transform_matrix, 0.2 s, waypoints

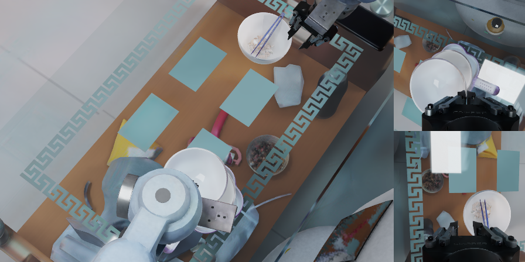R 374 -416 107, 25 0 -97, 97 0 25, 28. L 339 12 139, 10 -24 -97, -36 90 -26, 4. Camera 164 211 1128, 23 -31 -92, -80 -60 0
right matrix: 0.003 0.969 0.246 0.374 1.000 -0.005 0.005 -0.416 0.006 0.246 -0.969 0.107; gripper: 0.028
left matrix: -0.926 -0.363 0.099 0.339 -0.376 0.896 -0.235 0.012 -0.003 -0.255 -0.967 0.139; gripper: 0.004

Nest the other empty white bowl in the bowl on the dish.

right matrix: 0.004 0.969 0.247 0.373 1.000 -0.005 0.004 -0.415 0.006 0.247 -0.969 0.107
left matrix: -0.937 -0.339 0.090 0.327 -0.350 0.907 -0.235 0.003 -0.002 -0.252 -0.968 0.134; gripper: 0.000
